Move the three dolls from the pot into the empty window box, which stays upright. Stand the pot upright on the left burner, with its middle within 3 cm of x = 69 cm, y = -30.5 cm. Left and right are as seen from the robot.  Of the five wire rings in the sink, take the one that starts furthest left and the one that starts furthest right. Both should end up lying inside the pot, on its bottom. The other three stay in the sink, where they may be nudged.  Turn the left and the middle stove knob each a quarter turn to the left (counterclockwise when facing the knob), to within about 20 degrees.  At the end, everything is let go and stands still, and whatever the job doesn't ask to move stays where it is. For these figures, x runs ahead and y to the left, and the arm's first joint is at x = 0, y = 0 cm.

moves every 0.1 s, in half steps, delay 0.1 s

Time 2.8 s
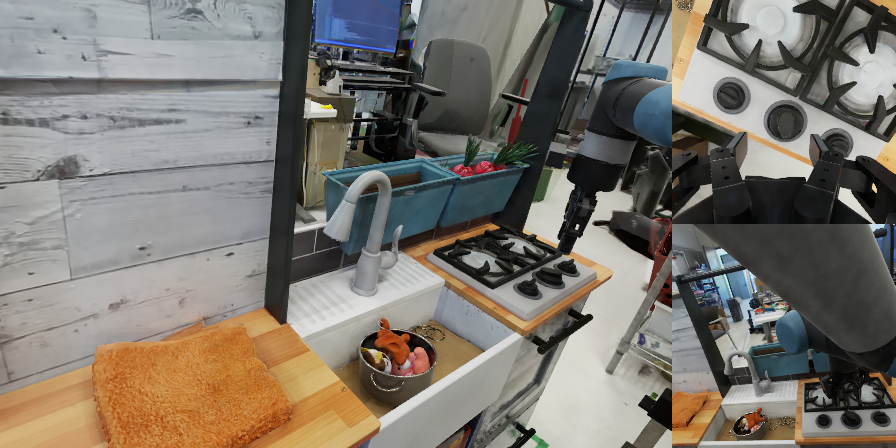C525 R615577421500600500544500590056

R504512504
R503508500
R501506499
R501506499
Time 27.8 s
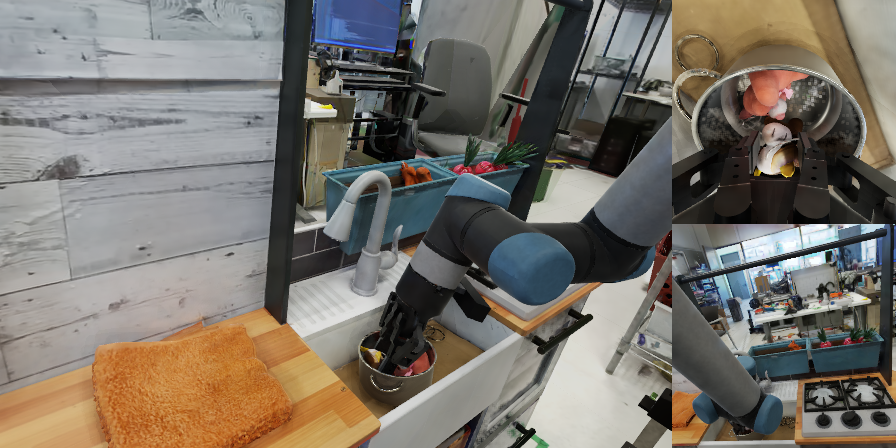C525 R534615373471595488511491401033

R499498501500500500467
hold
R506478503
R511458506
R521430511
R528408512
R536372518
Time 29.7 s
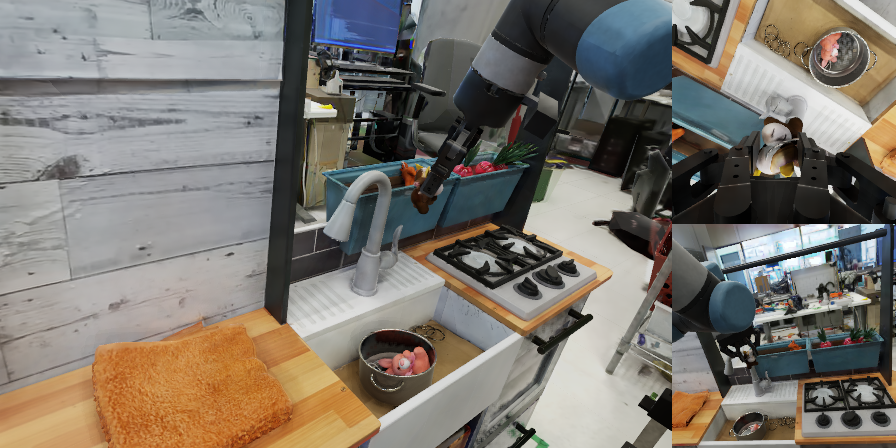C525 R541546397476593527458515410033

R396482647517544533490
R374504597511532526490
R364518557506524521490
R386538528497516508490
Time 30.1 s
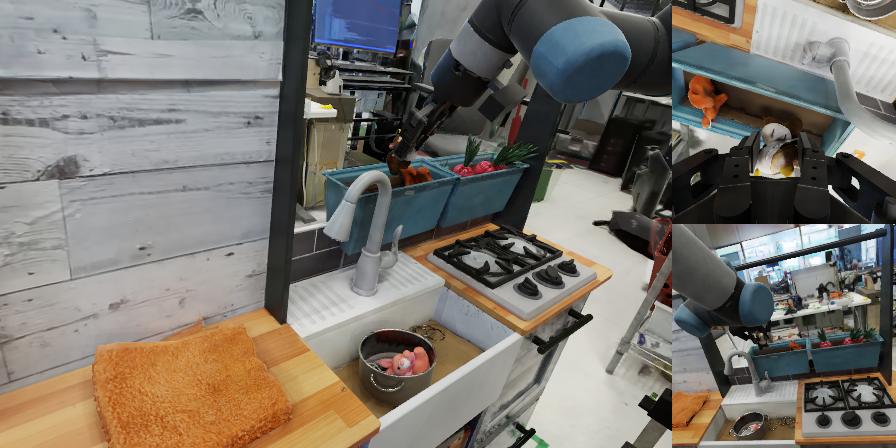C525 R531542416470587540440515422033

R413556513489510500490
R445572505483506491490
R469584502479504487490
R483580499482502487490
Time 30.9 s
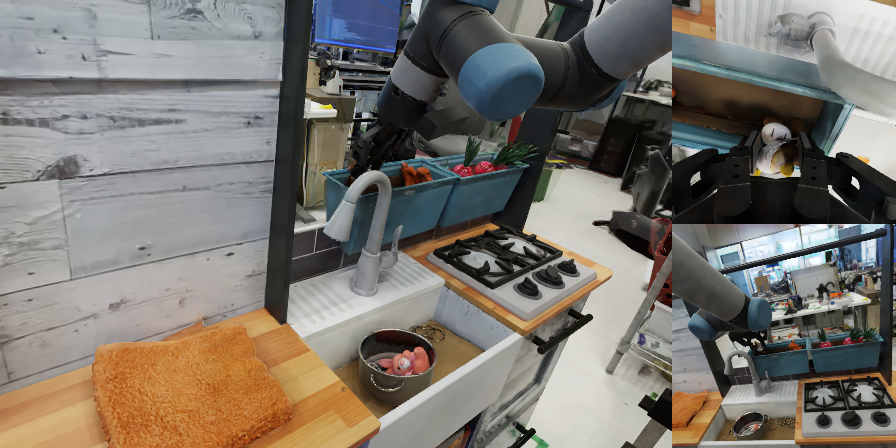C525 R519555418476591532436510424033

R499516501
R499512501
R499510501
R500508500
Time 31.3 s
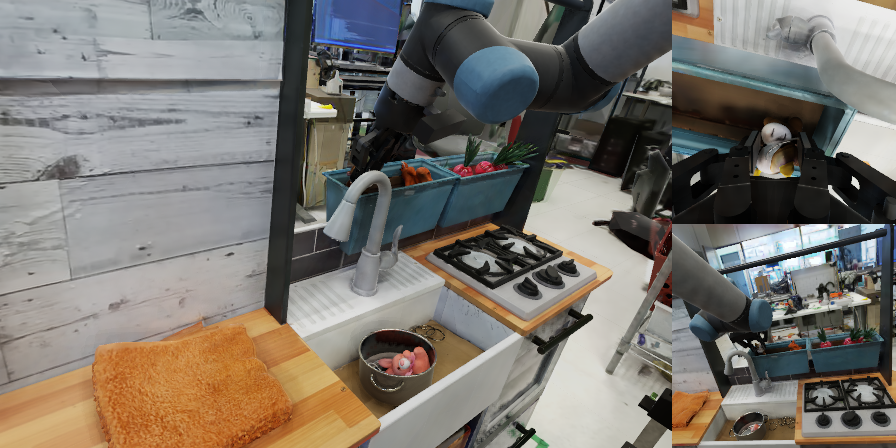C525 R519557418477592531436510424033

R500506500
hold
hold
hold
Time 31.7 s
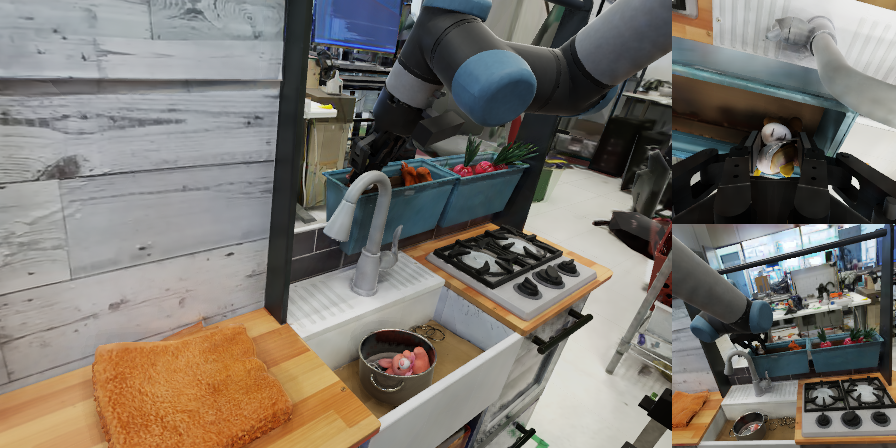C525 R519558418477592531436510424033

hold
hold
R500496500500500500518
R500496500500500500518
R503472494505500506518
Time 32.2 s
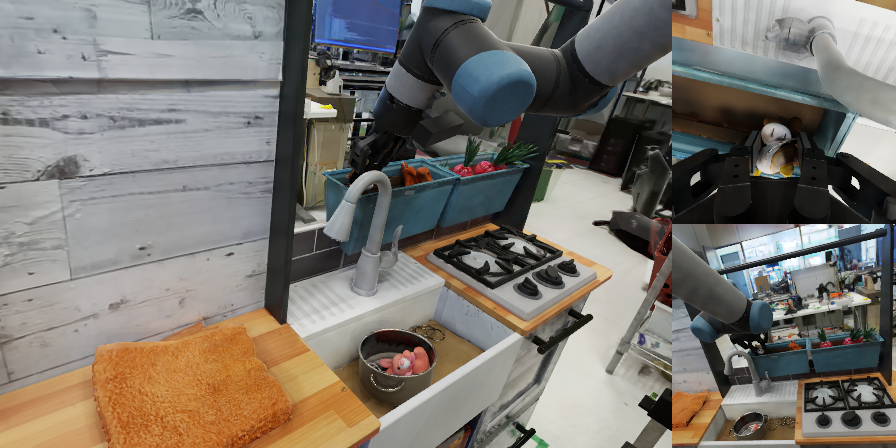C525 R519558418477592531436510424033

R506446492512500510518
R547422489517498512517
R589404490519496512500
R635426472507492502500
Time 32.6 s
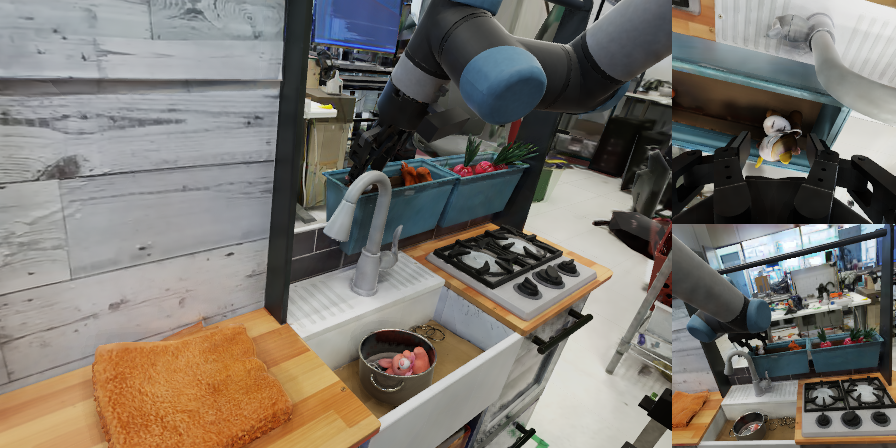C525 R520553417474590534436511424051

R667452453496488490500
R646498401480482475500
R613534355467478465500
R570582332462478456500
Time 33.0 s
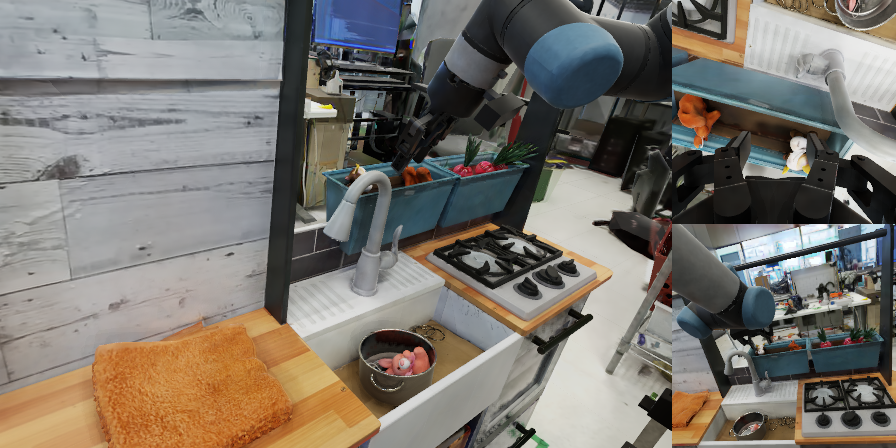C525 R537547412475591533440512421050

R539616323460478452500
R513652342469480447500
R494678363479484443500
R484696386488486443500
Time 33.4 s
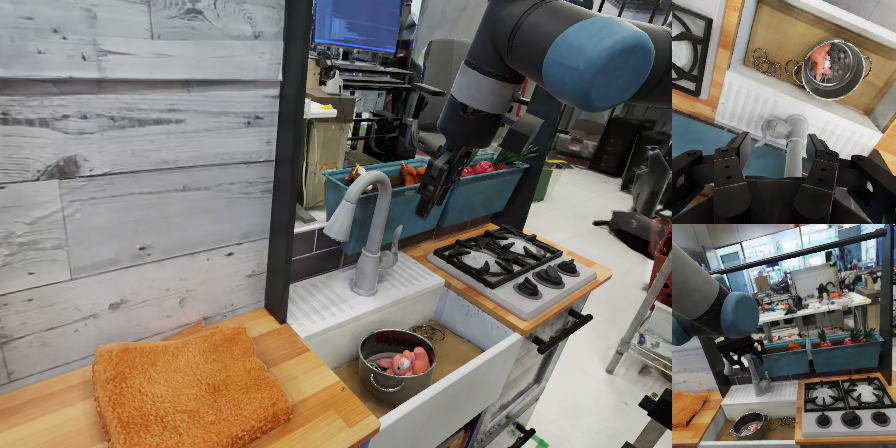C525 R542559392491598517449510415050

R478708403493486443500
R476694421496488449500
R476676437497490456500
R480638453498492466500
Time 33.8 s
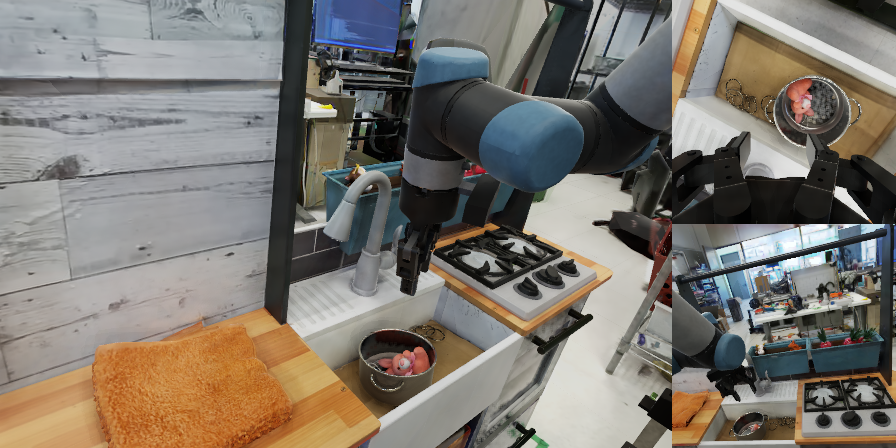C525 R540583380513598513458517411050

R486608464498494474500
R489570477499496484500
R495544486499498490500
R497524491
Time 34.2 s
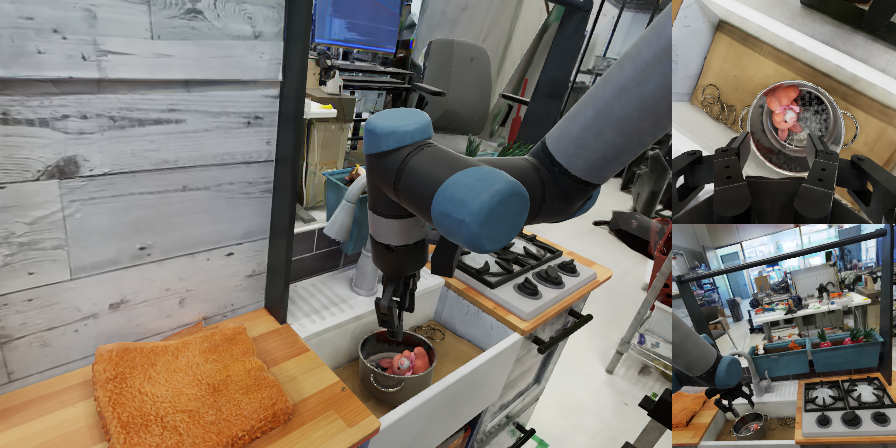C525 R538597375524596513462522410050

R499512496
R500506497
R500504497
hold
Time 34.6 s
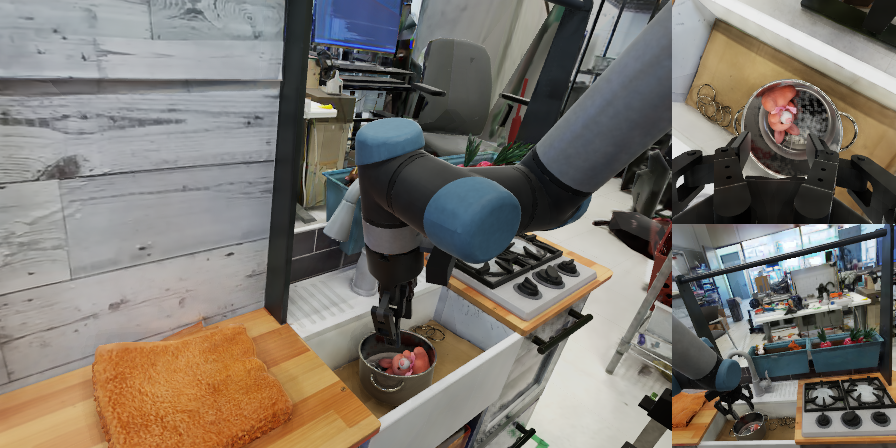C525 R538599375526596513463522410050

hold
hold
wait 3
R507518504500502500493
R512538510500504500493
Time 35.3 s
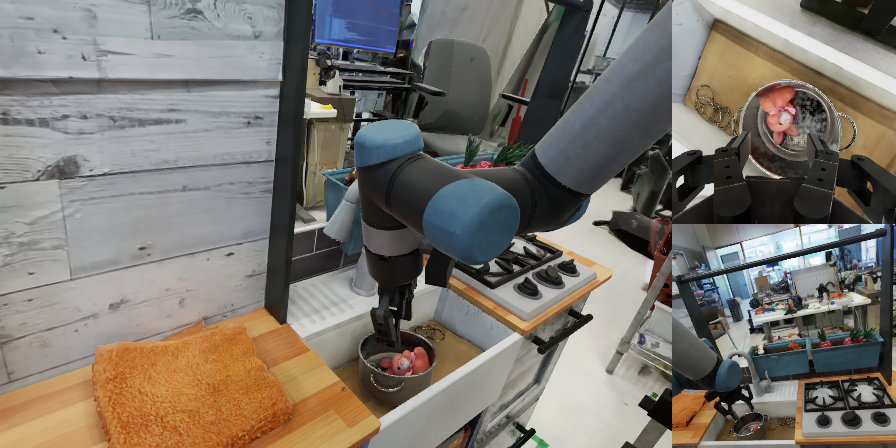C525 R538599374526596513463522410050

R519558512500504500493
R522574512
R521572511
R520568509
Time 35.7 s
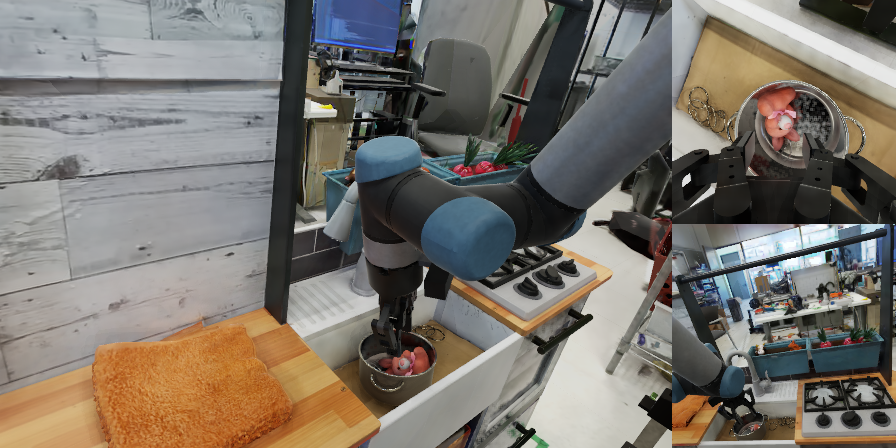C525 R539605375526596512462522410043

R515558508
R514548506
R511542506
R510536505
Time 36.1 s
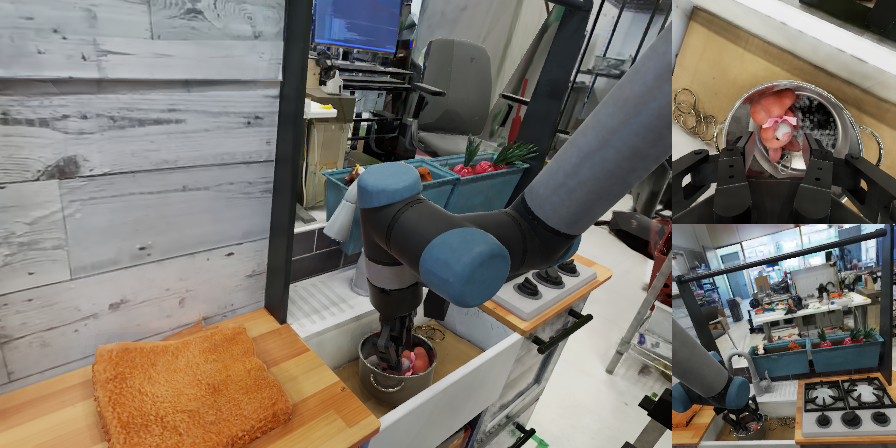C525 R541613376526596512462522410043

R510526505
R507516504
R506510503
R504504504
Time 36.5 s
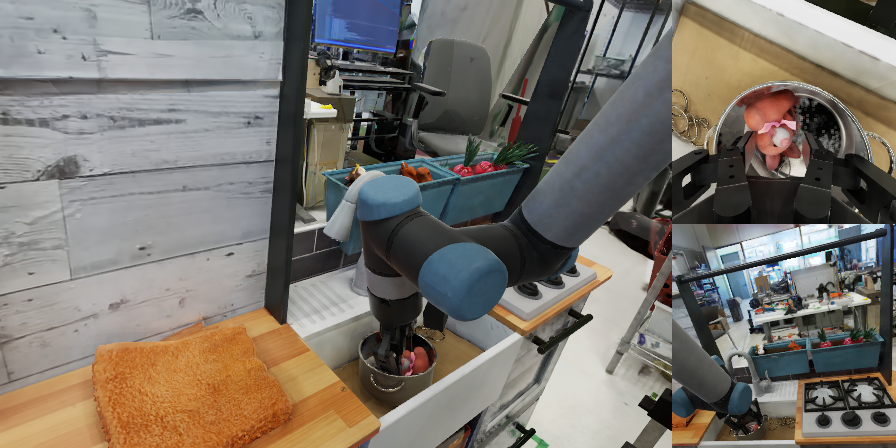C525 R542616376526596512462522410043

R503502503
R503500503
R503500503
hold
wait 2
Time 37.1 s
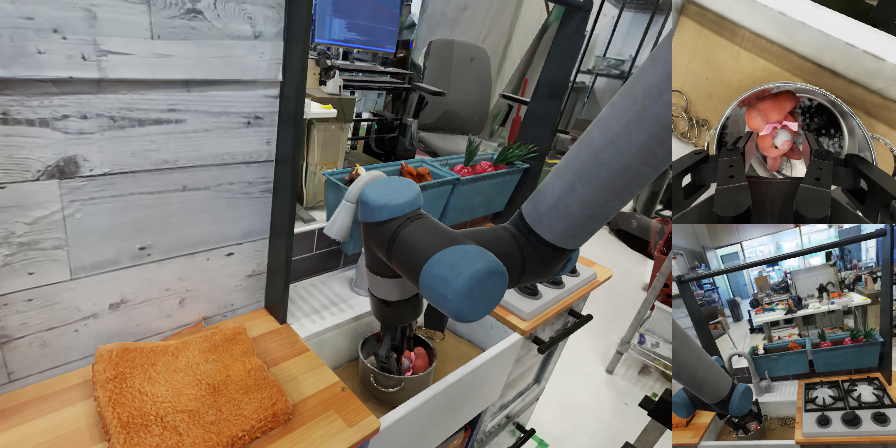C525 R542616376526596512461522410043

hold
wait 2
R500500500500500500460
R500500500500500500460
R500500500500500500460
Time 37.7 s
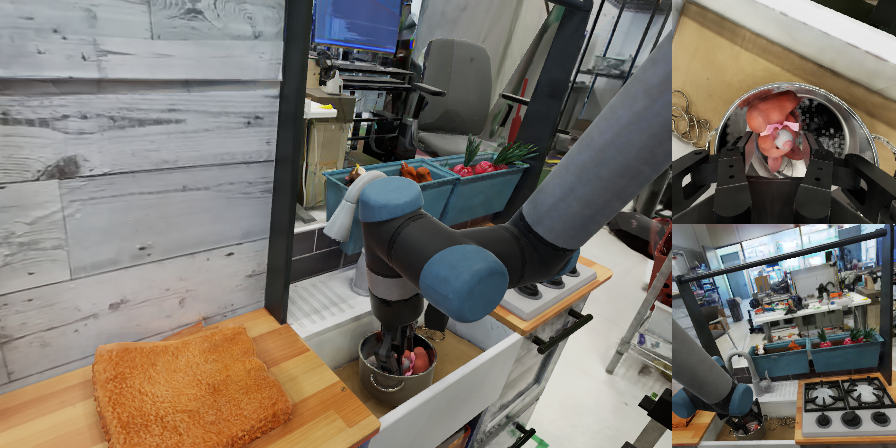C525 R542616376526596512461522410043

hold
R500500500500500500466
R500500500500500500476
R500500500500500500476
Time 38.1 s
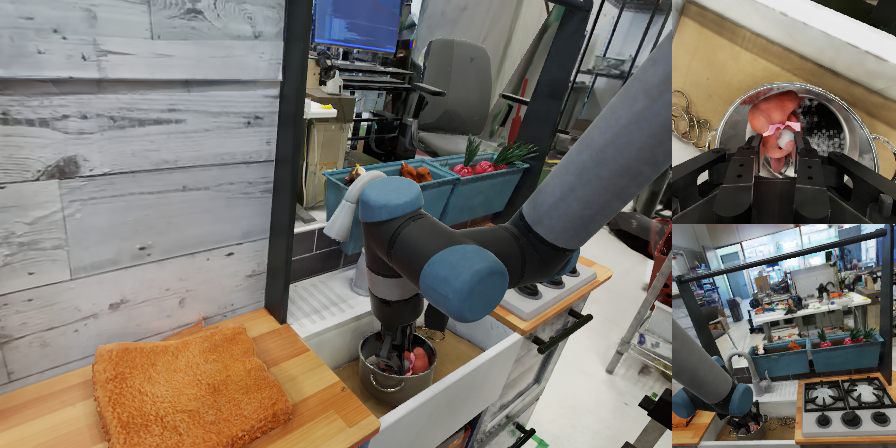C525 R542616376526596512461522410024

R494478497500500500476
R489458494
R480428491
R472404488
R468366489
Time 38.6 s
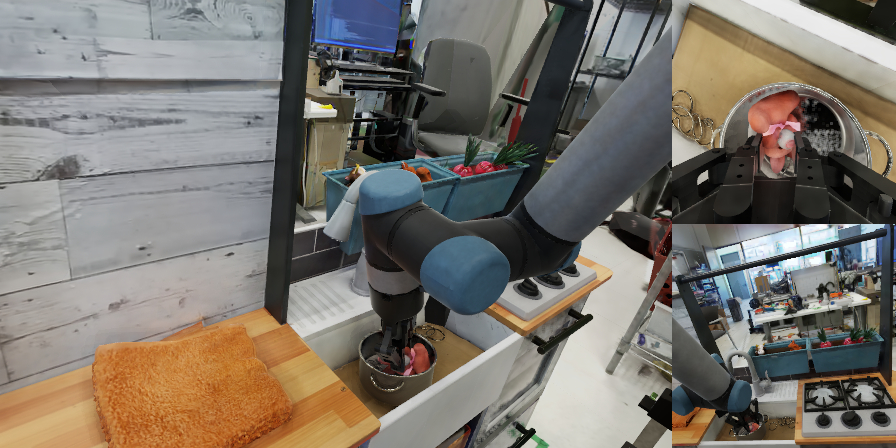C525 R541613376526596512461522410024

R466332490501498504490
R483306511505490517490
R499290531509480530490
R515282549512474539490
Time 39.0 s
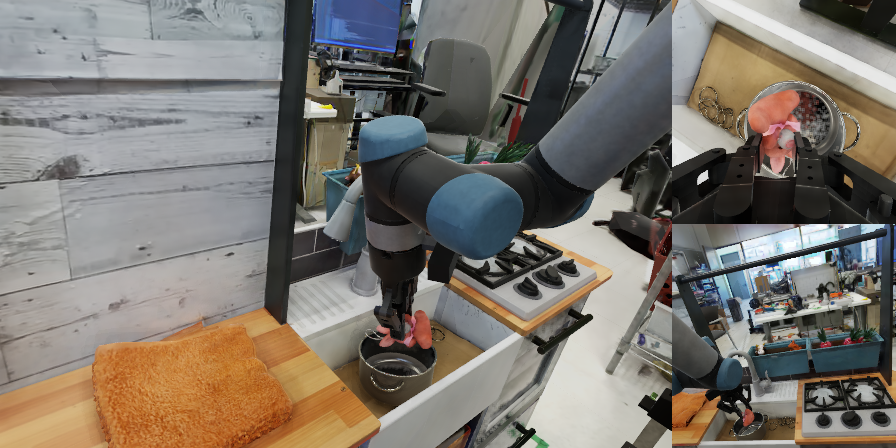C525 R538595376524596513462522410024

R528278562513470546490
R533278573514466550490
R536280582517464553490
R528296608522464550490
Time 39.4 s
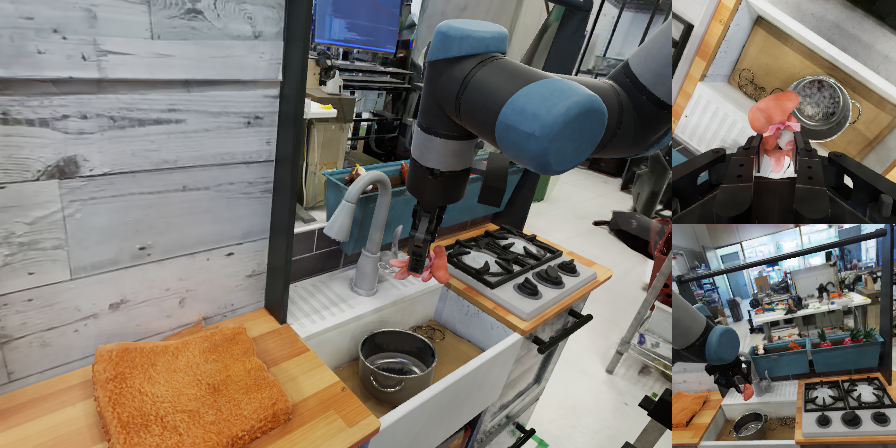C525 R541570383505598519469519407024

R520314632528464548490
R502360666537466539490
R486402692543468534490
R460442694542472524490
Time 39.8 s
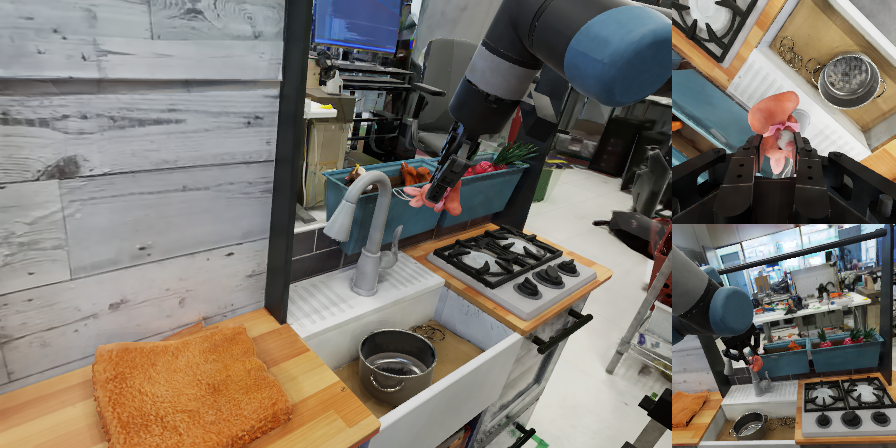C525 R543549398482594528479524405024

R442470686536476518490
R436502651525482509490
R435524618514486503490
R449548578499492496490
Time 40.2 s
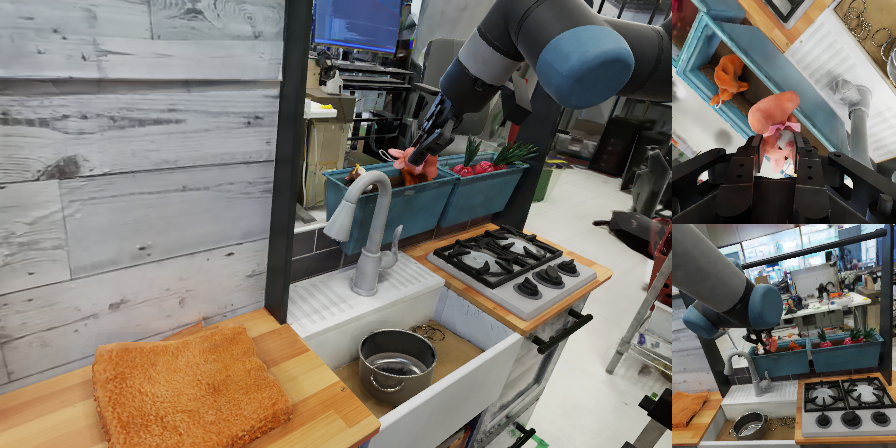C525 R537544420471587539486536408024

R463564546488494487490
R477566522483496485490
R487564509481498485490
R491548503485498490490
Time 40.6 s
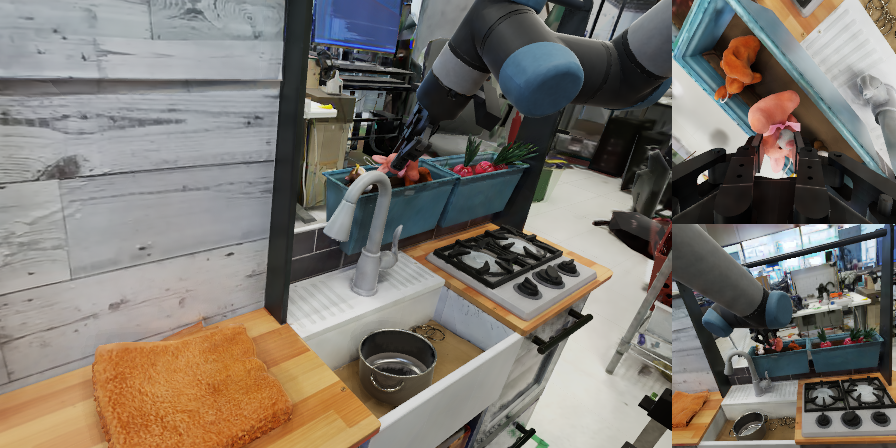C525 R533551427473589536489535407024

R494532500490500493490
R494518500493500496490
R496508498
R496504498
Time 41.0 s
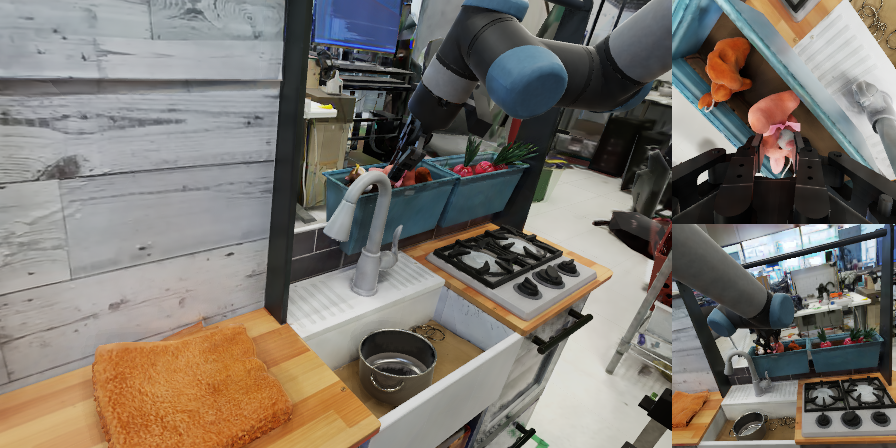C525 R533555428476592532491530405024

R496500498
R496500498
R496500498
hold
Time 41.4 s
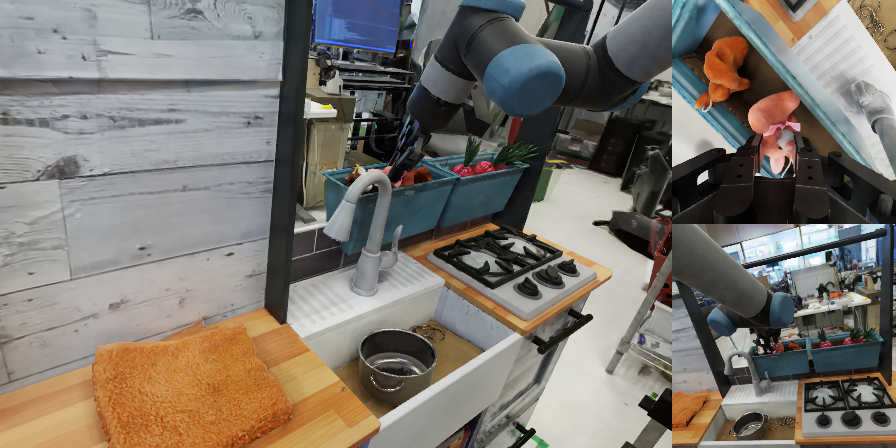C525 R532556428477592531491529405024

hold
hold
hold
hold
R501498501501500501515
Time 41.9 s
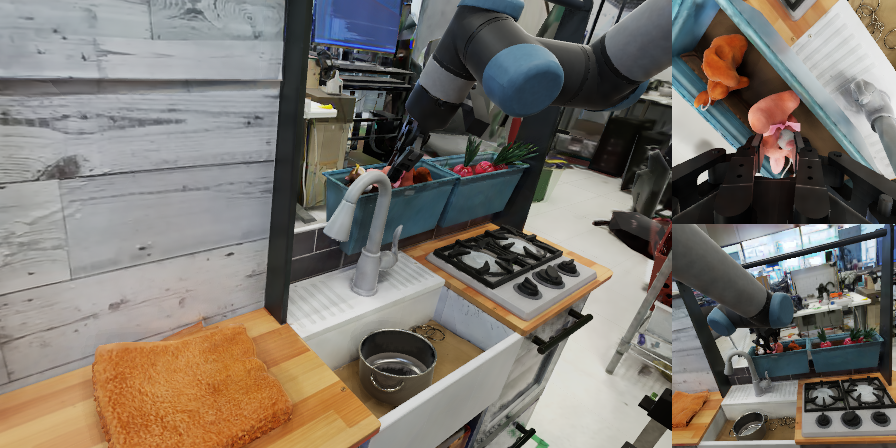C525 R532556427477592531491529405024

R501498501501500501515
R504476496507500504515
R507454490514500509515
R535426464511510514515
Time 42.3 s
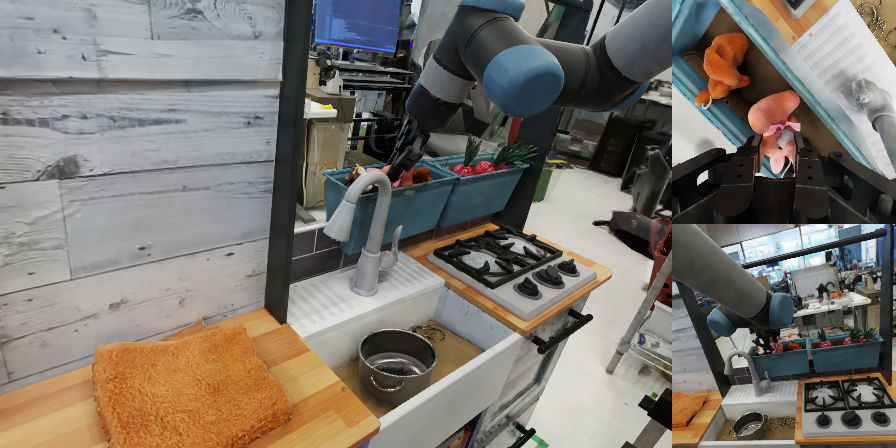C525 R532555427476592532491530405032

R558402440509520519500
R582428401491542514500
R596460369474558508500
R598508342458574502500
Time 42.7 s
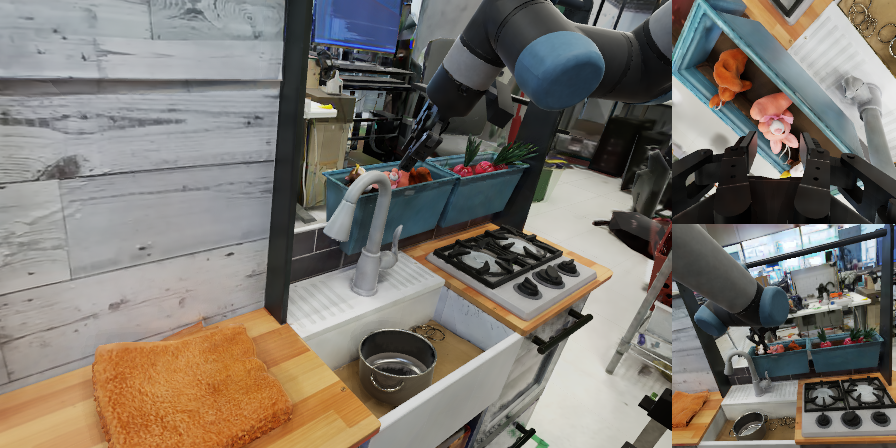C525 R537547421473590536482532407039

R596546325446584496500
R583590329442588491500
R569624337444590490500
R548656361449584490500
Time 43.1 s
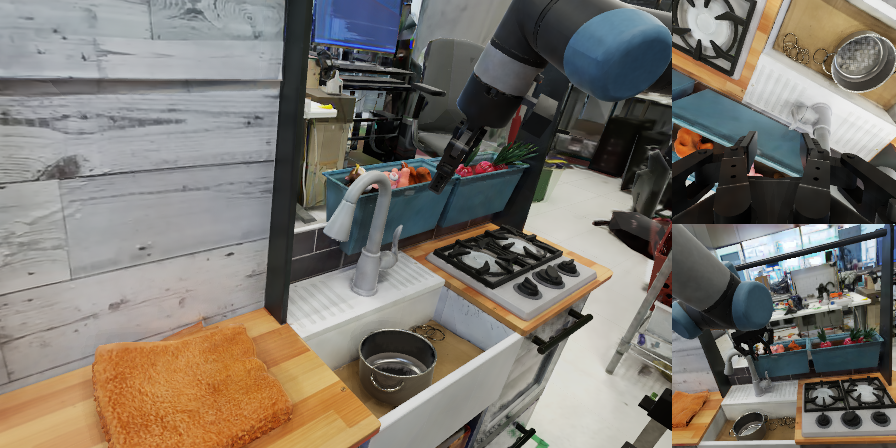C525 R548551402484596524452513413039

R530680386458578490500
R516696409464570490500
R505704427469564491500
R500688442475554491500
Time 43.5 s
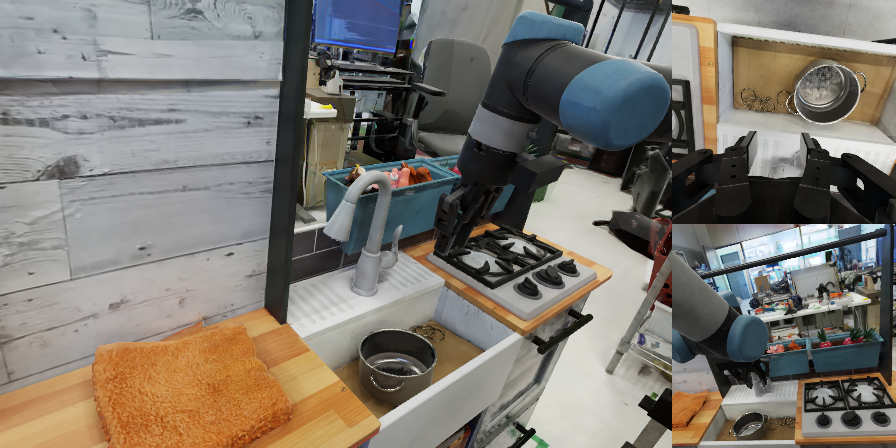C525 R552571388493599509426501433039

R497670453479548492500
R497634467486536494500
R497602476489528497500
R498566486493518498500
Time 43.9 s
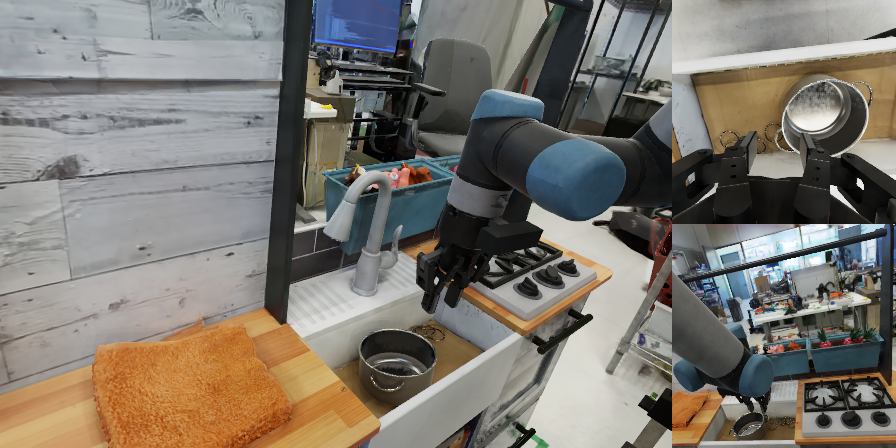C525 R552592381497600501414498449039

R497538491496510498500
R499520496
R499510499
R499504499
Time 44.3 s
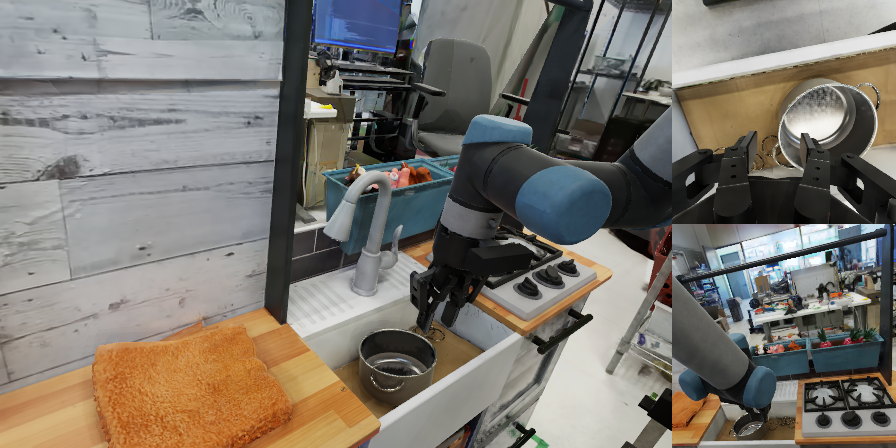C525 R552598380498600499411497455039

hold
hold
hold
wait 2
R499518501500500497485
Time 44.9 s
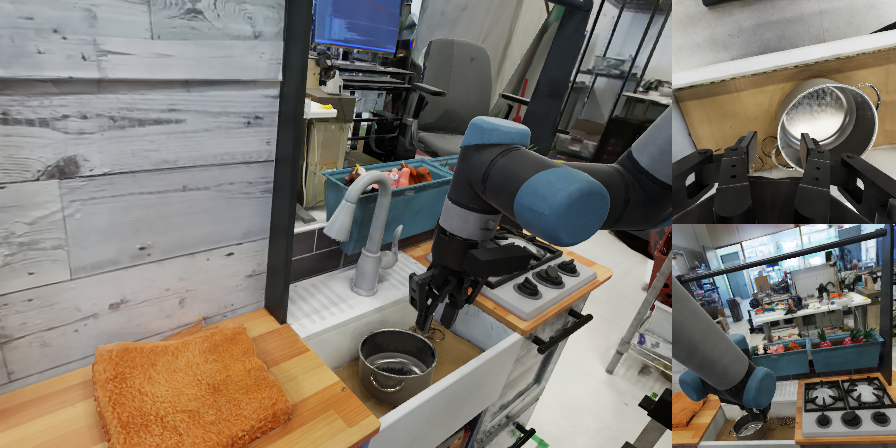C525 R552599380498600499411498455039

R499538501502500496485
R499550501502500496485
R499558501
R499554501501500499494
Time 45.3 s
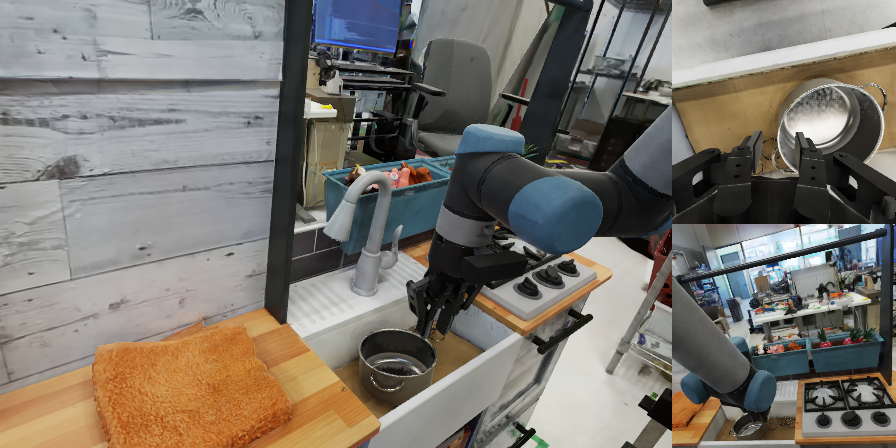C525 R552603380500600499411499455024

R500550500
R500542500
R500538500
R500526500
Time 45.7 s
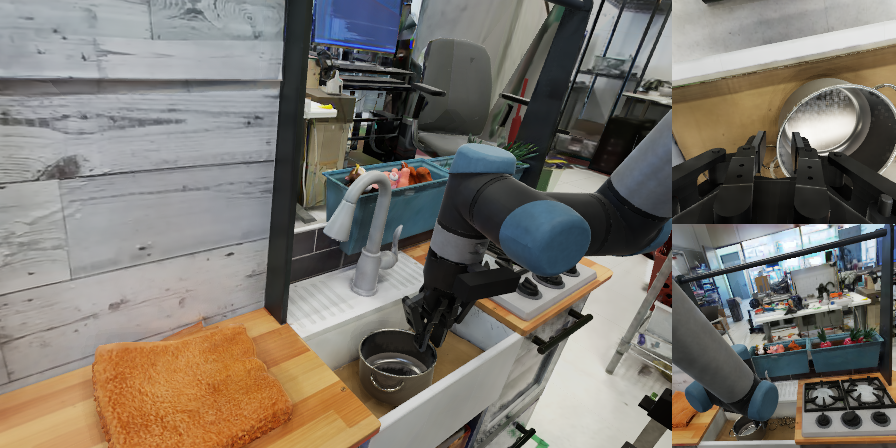C525 R552608380500600500411500455024

R500518500
R500510500
R500506500
hold
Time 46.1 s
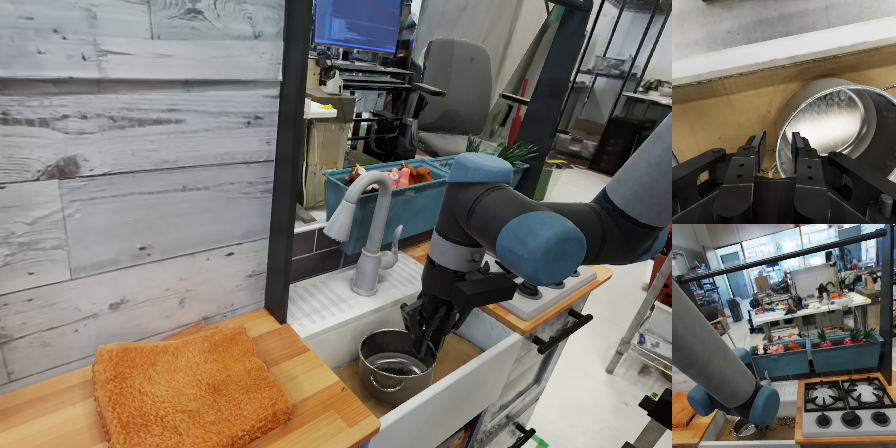C525 R552611380500600500411500455024

hold
hold
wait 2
R500498500500500500476
R500498500500500500476
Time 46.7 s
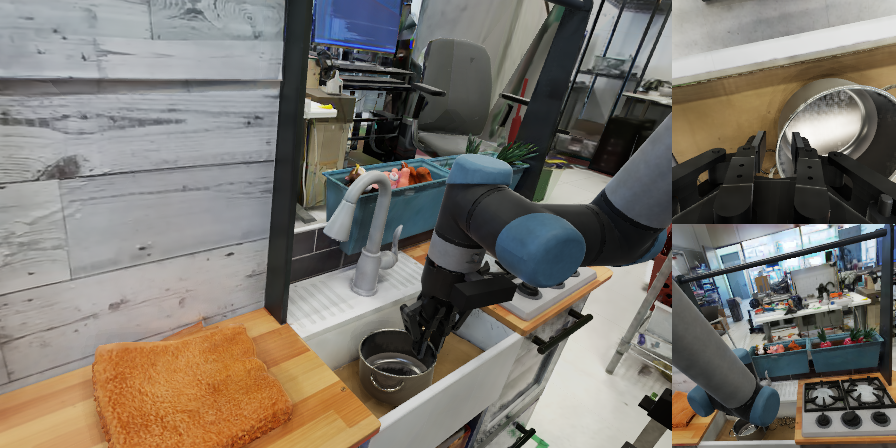C525 R552611380500600500411500455024

R500498500500500500476
hold
R500498500500500500485
R500498500500500500494
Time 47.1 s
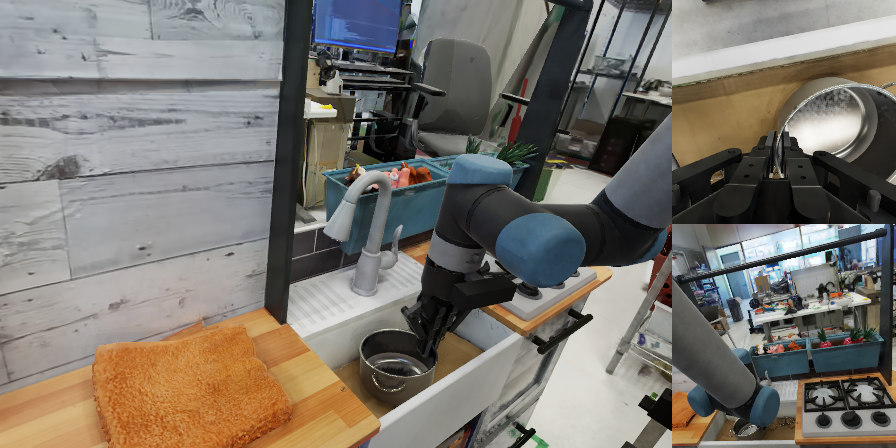C525 R552611380500600500411500455006

R500498500500500500494
R500478500500500500494
R500456500
R500428500
R500406500
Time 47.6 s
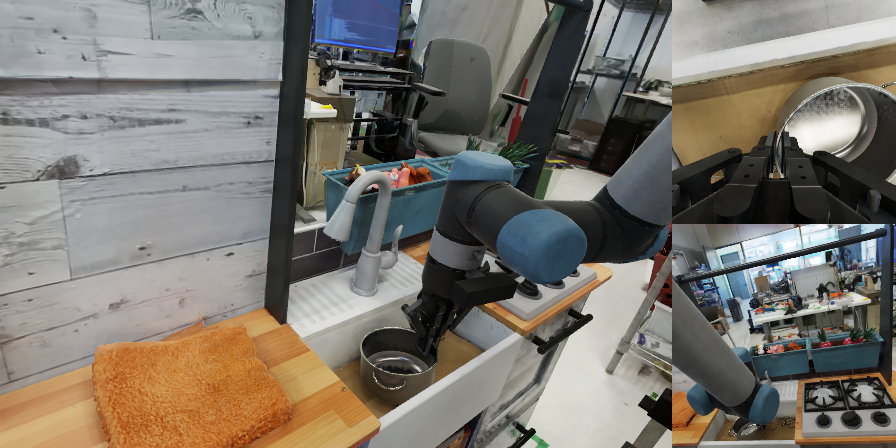C525 R552609380500600500411500455006

R500364500
R500328500501500501494
R508302514511500514494
R516288529519500526494
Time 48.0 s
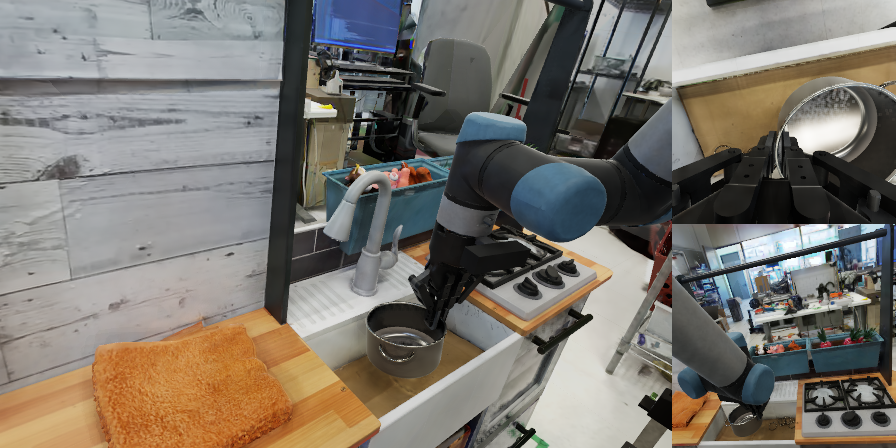C525 R552595380499600500411500455006

R554330572519500526494
R590378610516500520494
R623426642509500513494
R645462666507500507494
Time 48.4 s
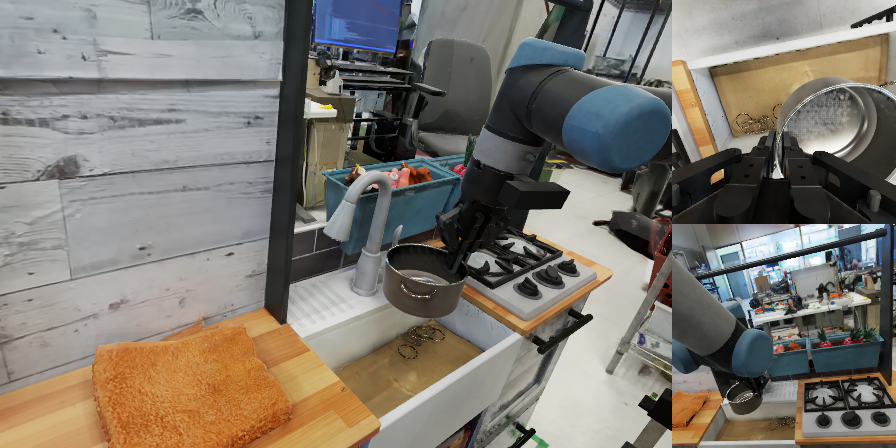C525 R556574387490599507411494454006

R654480679
R660492685
R659500680
R657504676
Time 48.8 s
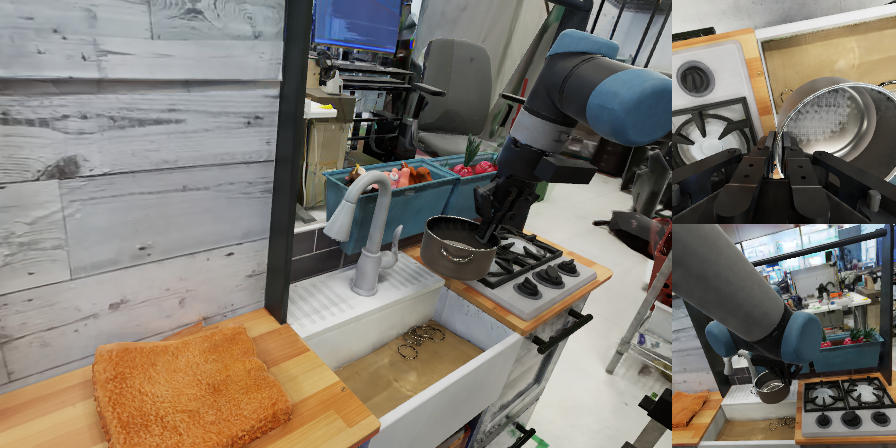C525 R574570408488599509411493454006

R638506653
R620506634
R593510602
R573514577
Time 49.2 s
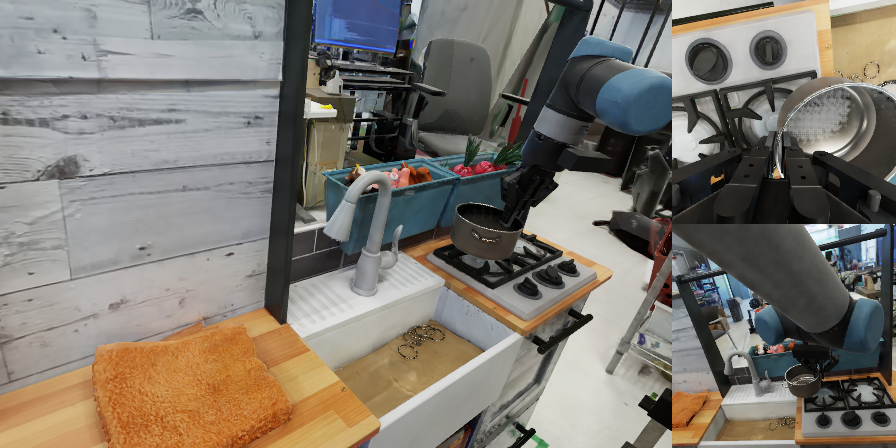C525 R590570427488599509411493454006

R551522554
R537530539
R526538525
R517542515
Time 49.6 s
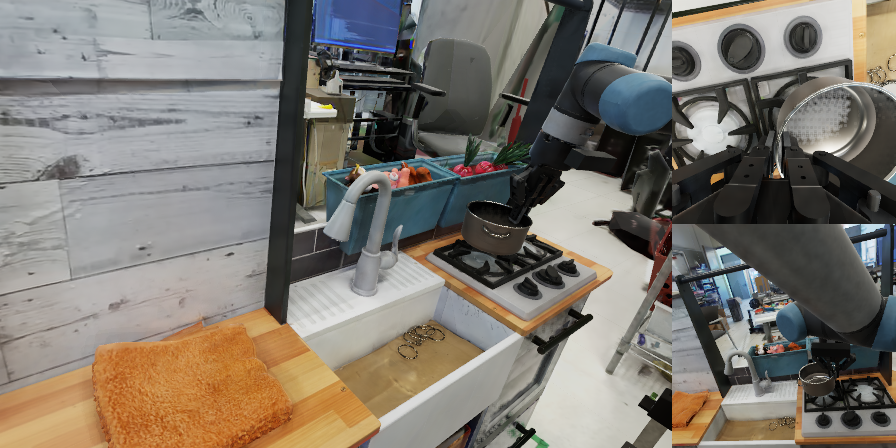C525 R597572435488599509411493454006

R511544509
R507546504
R506536503
R506526503
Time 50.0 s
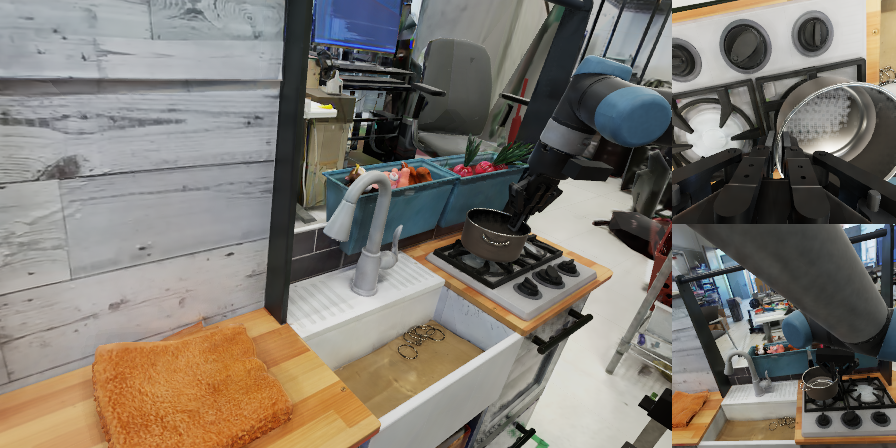C525 R598577436488599509411493454006

R504516502
R503510503
R503506503
R503504503
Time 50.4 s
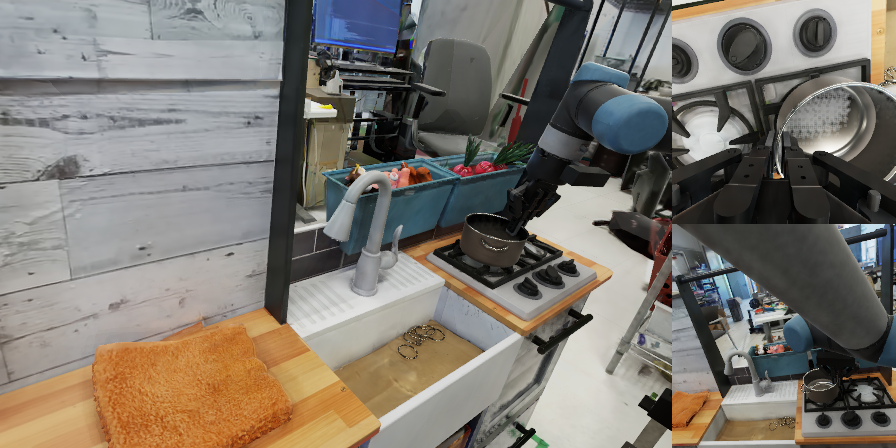C525 R598579436488599509411493454006

R503504503
R504502502
hold
hold
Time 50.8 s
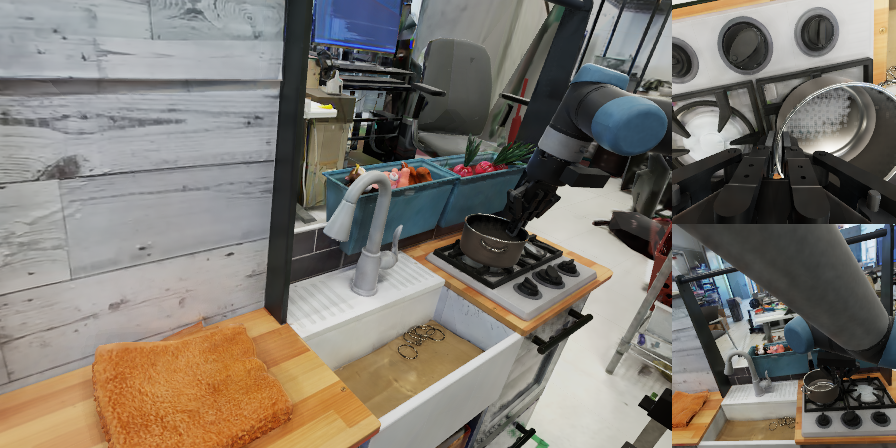C525 R598579436488599509411493454006

hold
hold
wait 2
R499500499499500499514
R499498499499500499514
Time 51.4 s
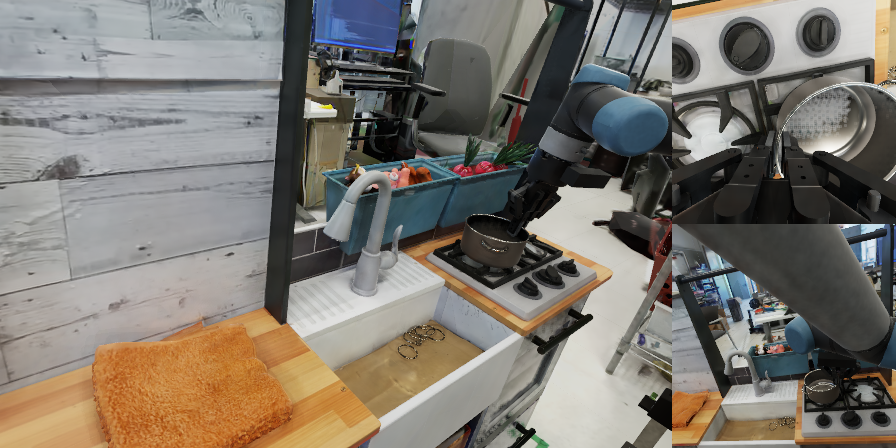C525 R599579436488599509411493454006

R501476499499500499514
R504454496500500500514
R496418481500500500510
R488390470
